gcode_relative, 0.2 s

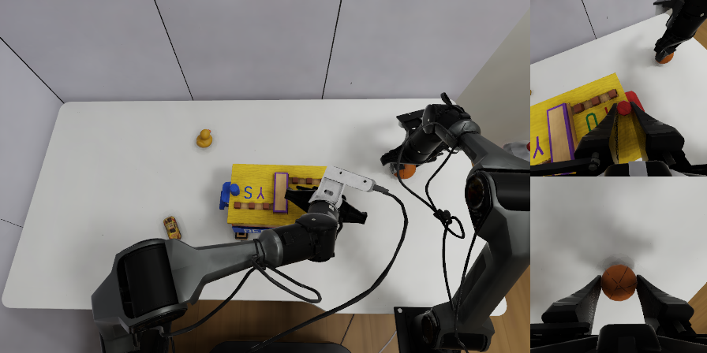R 393 -326 41, 1 0 -100, 24 -97 0, 59. L 273 -104 151, 60 -22 -77, -34 -94 0, 21. Camera 12 8 854, 40 3 -92, 0 -100 -4

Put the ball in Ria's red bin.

T1 G91 G1 X0.0 Y0.0 Z0.0 A0.0 B0.0 C0.0 S17.4
T2 G91 G1 X-2.8 Y1.9 Z4.2 A-1.2 B-0.1 C-0.8 S0.0
